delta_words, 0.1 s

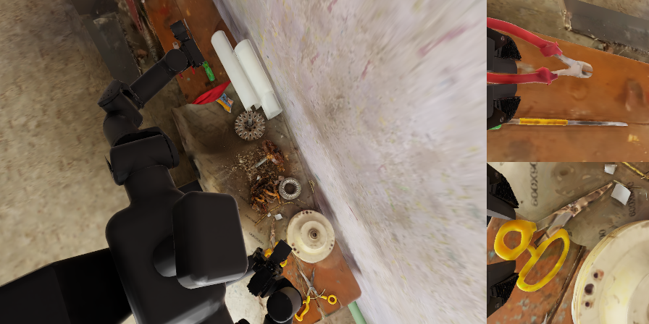R 104 1090 -183, 19 98 9, 77 -9 -64, 51. L -249 1064 684, -26 87 42, 85 -1 53, 13. Camera 1130, 0 98 19, 100 0 0

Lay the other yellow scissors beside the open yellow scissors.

R right 13 near 25 ccw 4 close 40 L down 20 away 3 tipaway 0 close 13
